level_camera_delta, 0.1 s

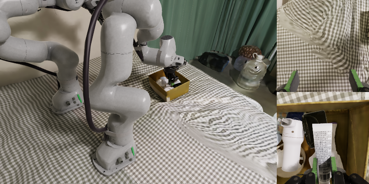R 221 708 984, 21 97 12, 47 1 -88, 23. L -210 395 1184, 36 86 35, 65 4 -76, 87. Camera 808, 0 63 78, 100 1 0

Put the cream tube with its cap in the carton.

R505507506499500499477 L500500500500500500501
